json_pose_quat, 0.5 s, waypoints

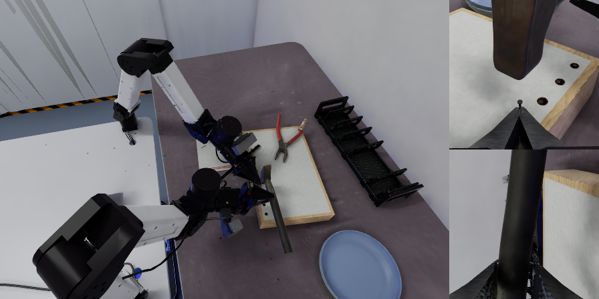R 379 -151 131, 98 -10 -19, -18 10 -98, 21. L 383 -73 66, 49 -79 -37, -85 -52 0, 0. Camera 209 -374 719, 13 55 -82, 97 -23 0
{"right": {"position": [0.379, -0.151, 0.131], "rotation": [0.445, -0.494, 0.594, -0.453], "gripper": 0.021}, "left": {"position": [0.383, -0.073, 0.066], "rotation": [0.276, 0.721, -0.404, 0.491], "gripper": 0.000}}

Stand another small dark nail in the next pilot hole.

{"right": {"position": [0.378, -0.152, 0.095], "rotation": [0.439, -0.502, 0.593, -0.451], "gripper": 0.000}, "left": {"position": [0.381, -0.072, 0.058], "rotation": [0.275, 0.724, -0.405, 0.486]}}
